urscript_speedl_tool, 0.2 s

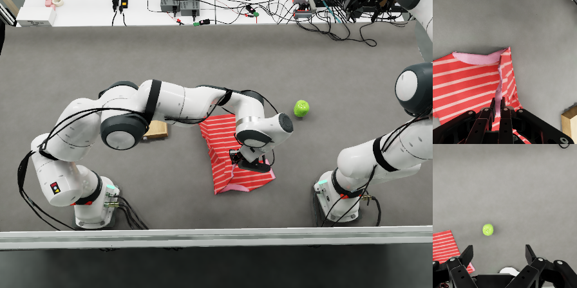R 537 728 809, 0 99 -10, 100 -1 -7, 88. L 86 1068 372, -41 91 -5, -91 -40 4, 12. Camera 1187, 1 92 39, 100 -1 0

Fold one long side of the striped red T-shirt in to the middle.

speedl(in_tool([0.000, 0.000, 0.000, 0.00, 0.00, 0.00]), a=5) # right
rq_move(2) # right
speedl(in_tool([-0.009, -0.063, 0.108, 0.02, 0.01, 0.02]), a=5) # left
rq_move(255) # left
